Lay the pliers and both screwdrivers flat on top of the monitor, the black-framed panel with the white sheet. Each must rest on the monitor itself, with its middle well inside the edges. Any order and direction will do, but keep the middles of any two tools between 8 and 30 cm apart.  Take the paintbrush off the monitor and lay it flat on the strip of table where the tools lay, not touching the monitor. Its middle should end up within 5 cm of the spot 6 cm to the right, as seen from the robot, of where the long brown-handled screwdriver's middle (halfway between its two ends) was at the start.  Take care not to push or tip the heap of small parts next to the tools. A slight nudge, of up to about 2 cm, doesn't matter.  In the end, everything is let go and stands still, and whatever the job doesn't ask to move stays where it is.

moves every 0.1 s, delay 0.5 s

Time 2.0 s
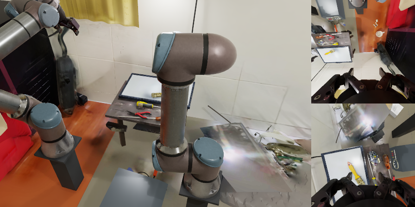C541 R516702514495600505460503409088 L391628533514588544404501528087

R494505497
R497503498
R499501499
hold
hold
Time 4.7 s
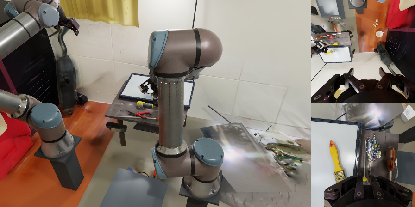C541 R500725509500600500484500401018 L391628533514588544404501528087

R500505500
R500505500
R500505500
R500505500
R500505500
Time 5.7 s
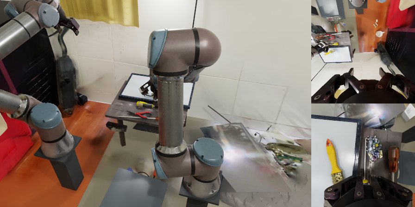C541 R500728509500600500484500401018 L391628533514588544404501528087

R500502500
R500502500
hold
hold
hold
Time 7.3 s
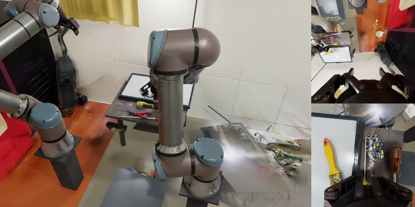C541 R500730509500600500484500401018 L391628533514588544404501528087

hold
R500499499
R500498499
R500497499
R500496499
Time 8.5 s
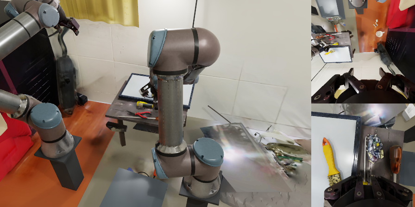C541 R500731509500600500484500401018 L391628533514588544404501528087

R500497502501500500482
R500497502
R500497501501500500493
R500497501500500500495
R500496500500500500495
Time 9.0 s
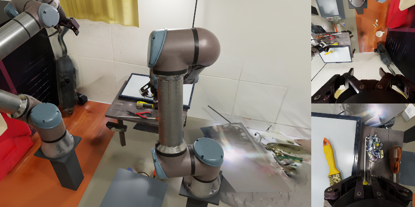C541 R500730509500600500484500401018 L391628533514588544404501528087

R500494500500500500495
R500478500
R500463500
R498453507
R497448513
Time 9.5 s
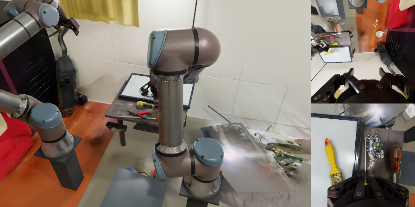C541 R500730510500600500484500401006 L391628533514588544404501528087

R496454515
R496462514
R497474510
R498484507
R499491504
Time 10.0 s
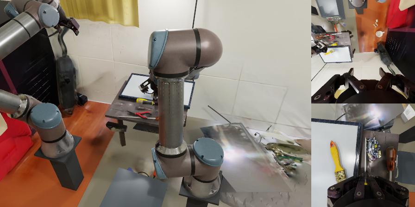C541 R500723510500600500484500401006 L391628533514588544404501528087

R499496502
R499498501
hold
hold
R498499507
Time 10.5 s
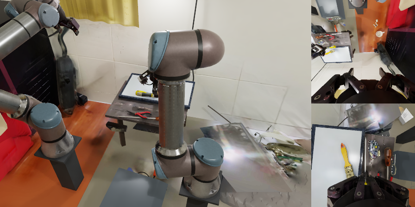C541 R499713513500600500484500401006 L391628533514588544404501528087

R495499524500501500495
R490501548500503500495
R485506573499504500495
R480511592499506500495
R476517603499507500495
R475522602499507500495
R476524592499506500495
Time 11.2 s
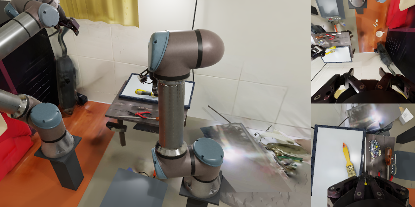C541 R499712516500600501483501401006 L391628533514588544404501528087

R481522571500505500495
R487517547500503500495
R492511527
R496507514
R498504506
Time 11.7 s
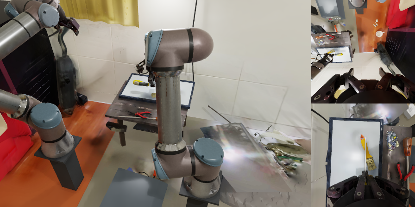C541 R493714542500600500478500403005 L391628533514588544404501528087

R499503503
R500503501
R500502500
R500502500
R500502500
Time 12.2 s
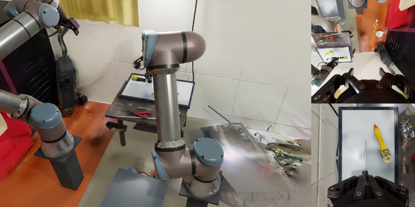C541 R489718556500600500475500403005 L391628533514588544404501528087

R500502500
R500502500
R500502500
R500502500
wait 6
R500505499
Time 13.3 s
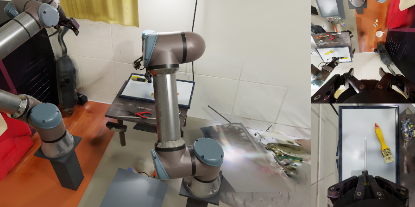C541 R489719557500600500474500403005 L391628533514588544404501528087

R500511499
R500516500
R500517499
R500515499
R500511499500500500535
R500508499500500500535
R500505499499500500535
R500503499499500500535
R500501499499500500525
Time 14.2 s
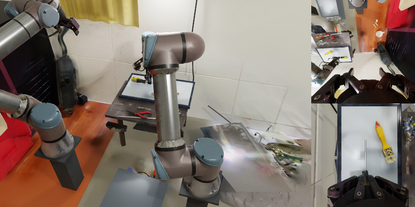C541 R489722557500600500474500403005 L391628533514588544404501528087

R500499500500500500510
R500486500
R500473500
R499463495
R497456491
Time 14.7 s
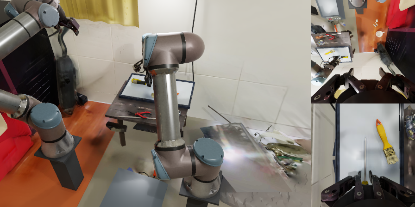C541 R489724557500600500474500403035 L391628533514588544404501528087

R497460488
R497466488
R498476491
R498485493
R499492496
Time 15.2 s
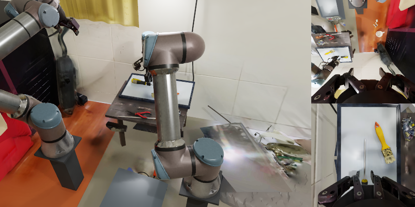C541 R489720556500600500474500403040 L391628533514588544404501528087

R499495497
R500497498
R500498499
hold
hold
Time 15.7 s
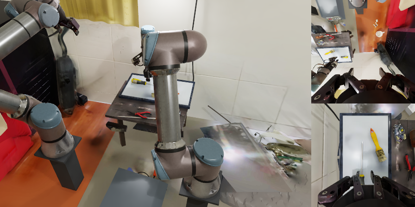C541 R488711554500600500474500403040 L391628533514588544404501528087

R496500492
R487504474500502500500
R475509446500503500500
R464515415500505500500
R458520387500506500500
R466517405500505500500
R469519393500505500500
R474521390500505500500
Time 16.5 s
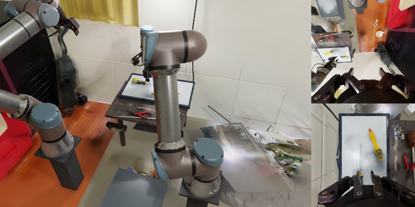C541 R487711551500600500474500403040 L391628533514588544404501528087

R479521390500505500500
R485518406500505500500
R491513434500503500500
R495508460
R498504479
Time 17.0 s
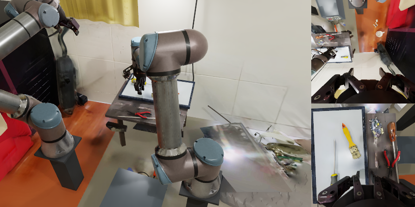C541 R476716524500600500469500405040 L391628533514588544404501528087

R499502490
R500500495
R500500497
hold
hold
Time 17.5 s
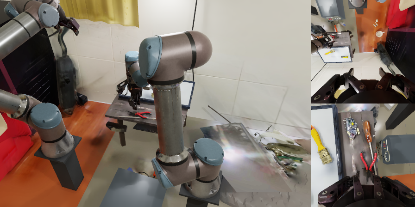C541 R472721499500600500465500406040 L391628533514588544404501528087

hold
hold
hold
R500500500
R500502500
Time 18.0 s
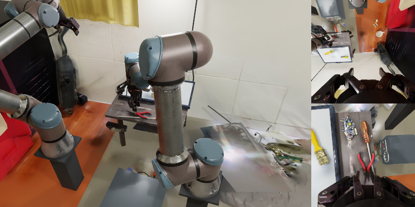C541 R471721497500600500465500406040 L391628533514588544404501528087

R499503500500501500500
R499503500
R499504500
R500505499
R500506499500501500500
R500506499
R500506499
R499506499500501500500
R499506499
R499505499
R499505499499502500500
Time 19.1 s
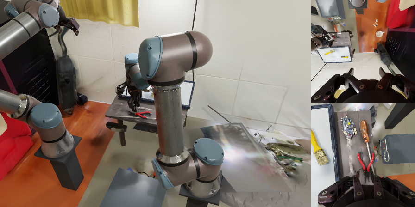C541 R471722497500600500464500407040 L391628533514588544404501528087

R500505499
R500506499
R500506499
R500505499
R500505499
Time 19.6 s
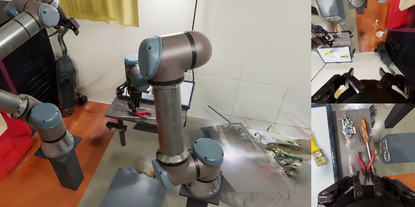C541 R471723497500600500463500407040 L391628533514588544404501528087

R500505499
R500505499
R500505499
R500505500
R500506500
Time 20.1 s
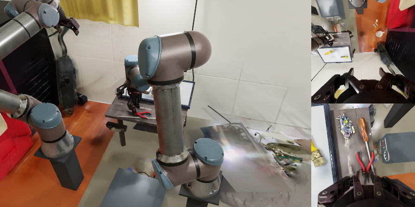C541 R471724497500600500462500407040 L391628533514588544404501528087

R500506500
R500506500
R500506500
R500506500
R500506499
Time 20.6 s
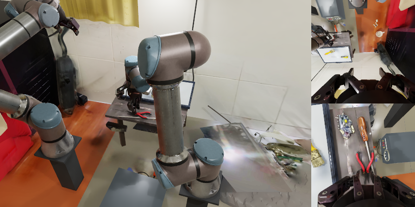C541 R471725497500600500462500407040 L391628533514588544404501528087

R500506499
R501505500500500500487
R501505501500500500487
R501505501500500500487
R501505502
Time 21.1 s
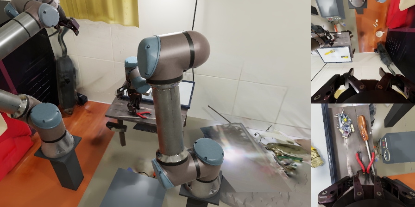C541 R471726497500600500462500407040 L391628533514588544404501528087

R501504502
R502505502
R502505501
R500500500
hold
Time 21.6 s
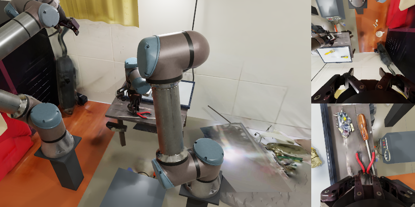C541 R471727497499600500462500407029 L391628533514588544404501528087

R501496498
R501495498
R501496498
R500497499
hold
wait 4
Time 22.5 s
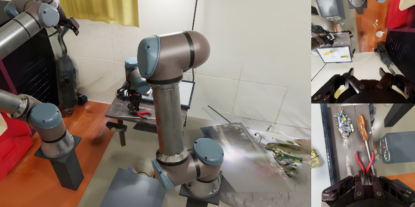C541 R471727496499600500462500407028 L391628533514588544404501528087

R500499500500500500505
R501499499500500499505
R501500499500500499505
R500501499500500499505
R500502499
R500503500
R500503500
R500504500
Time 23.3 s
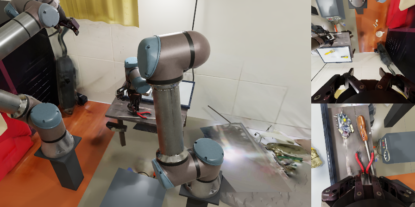C541 R471726496500600500462500407029 L391628533514588544404501528087

R500505500
R500505499
R500505499
R501504499
R501504500
R501504500
R502503501
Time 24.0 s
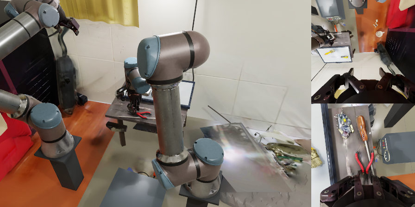C541 R471727496501600500462500407033 L391628533514588544404501528087

R502503501
R502502502
R502502503
R501503503
R501503502
R501504501
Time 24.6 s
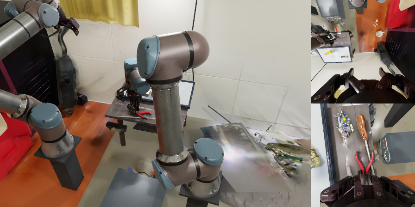C541 R471727496501600500462500407033 L391628533514588544404501528087

R501504501
R501504500
R501505500
R501505500
R501505500
R501505499
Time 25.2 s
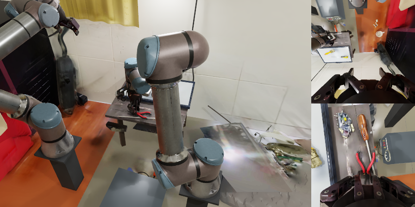C541 R471728497501600500462500408033 L391628533514588544404501528087

R501505499
R501505499
R501504499
R501504499
R501503499
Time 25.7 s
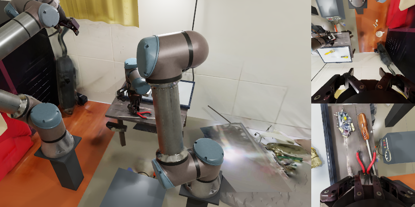C541 R471728497500600500462500408033 L391628533514588544404501528087

R501503498
R501503498
R501503498
R501502499
R501502499
R501502499
R501502499
R501502499
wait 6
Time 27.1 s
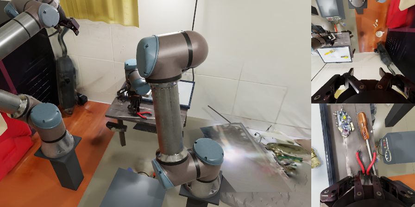C541 R471729497501600500462500407033 L391628533514588544404501528087

R500499500500500501468
R500499500500500501468
R500499500500500501468
hold
R499498501501500500473
R499498500501500500474
R499496501500500500474
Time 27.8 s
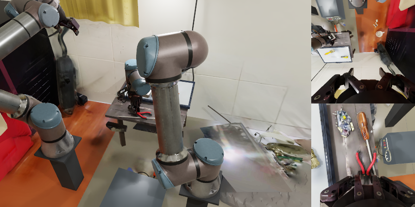C541 R471730497500600500462500407033 L391628533514588544404501528087

R500494500
R500483500
R500473501
R498458508
R497447515
R496451516
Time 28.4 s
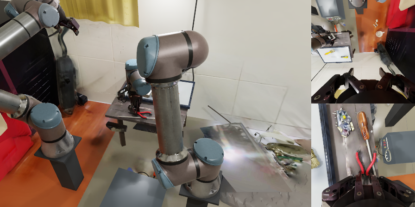C541 R471730497500600500462500407027 L391628533514588544404501528087

R497458515
R498471511
R499482507
R499490505
R499494503
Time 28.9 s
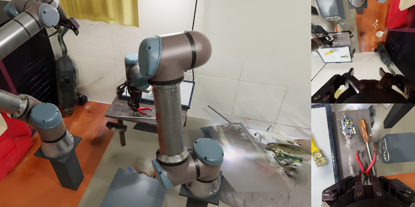C541 R471721498500600499462499407027 L391628533514588544404501528087

R499497502
R499498501
R499498501
R499498501
R499498501
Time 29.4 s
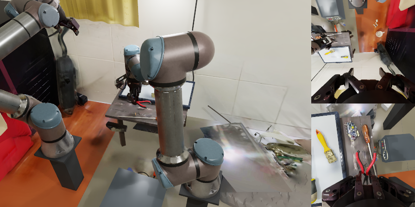C541 R471713501500600499462499407027 L391628533514588544404501528087

R499498501
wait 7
R499501509500498500490
R493502533500494500490
R487505565500489500490
R483511595500484500490
R481517613500480500490
R482522614500479500490
R487522595500482500490
R492518565500488500490
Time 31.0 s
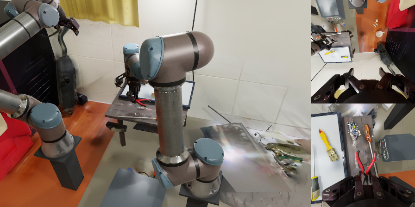C541 R470712504500600500464500407027 L391628533514588544404501528087

R496513539500493500490
R498508520500496500490
R500505510
R500503504
R501503502
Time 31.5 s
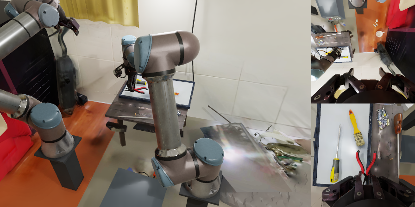C541 R464716534500600500481500402027 L391628533514588544404501528087

R501503501
R501503500
R501502500
R501502500
R501502500
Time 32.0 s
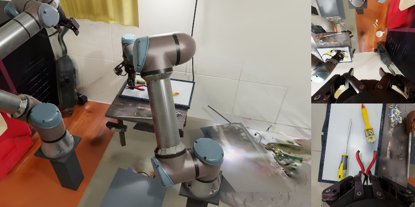C541 R463718541500600500486500401027 L391628533514588544404501528087

R501502500
R501502500
R501502500
R501502500
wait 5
R499506500
R499512500
R499517500
R499516500
R500514500
R500510499500500500526
R500506499500500500526
R500503499500500500526
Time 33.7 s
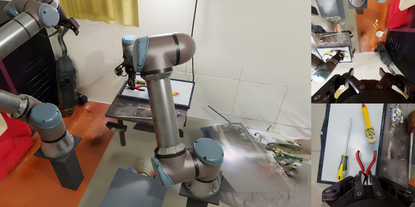C541 R464719541500600500486500401027 L391628533514588544404501528087

R499501500500500500526
R499500500500500500523
R499499500500500500507
R499486500
R500473500
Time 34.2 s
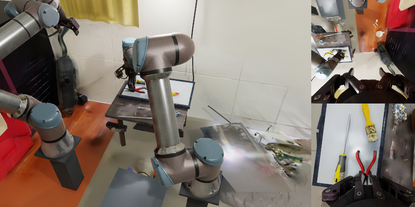C541 R464723541500600500486500401028 L391628533514588544404501528087

R503458495
R506447492
R507451490
R507458491
R505471494
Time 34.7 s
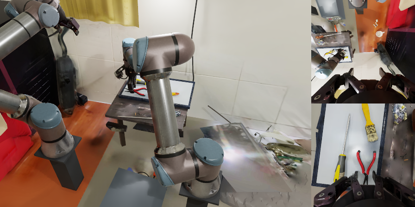C541 R464723541500600500486500401052 L391628533514588544404501528087

R503481496
R502489498
R501493499
R500496499
R500497500
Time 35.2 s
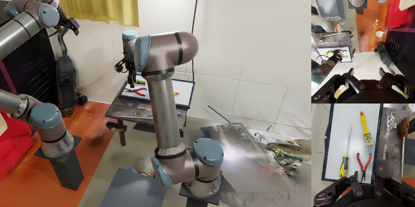C541 R465711539500600500486500401052 L391628533514588544404501528087

R500497500
hold
hold
R503499497
R512500490
